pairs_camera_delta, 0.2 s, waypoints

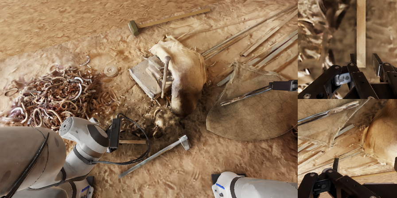R 460 -48 505, 0 -11 99, -100 1 0, 88. L -159 226 791, 38 39 84, -2 91 -41, 32. Camera 844, 0 -41 -91

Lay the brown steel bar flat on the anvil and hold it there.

L: position x=+0 y=+2 z=+7 rotation rx=+0.1 ry=-0.1 rz=+0.0 grip=+1
